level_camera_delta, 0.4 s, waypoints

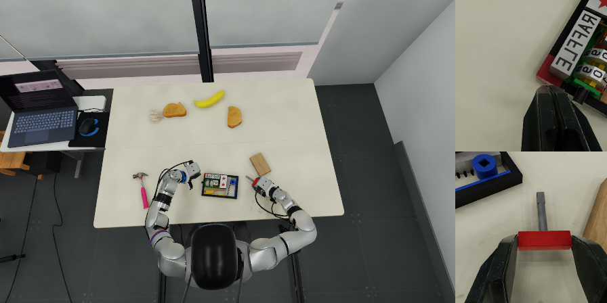R 138 1069 236, -60 60 53, 60 -10 79, 44. L -136 1047 272, 60 74 29, 44 0 -90, 0. Camera 1104, 0 94 35, 100 0 0

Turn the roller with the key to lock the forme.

R497510491499501518488 L501499499500500500500
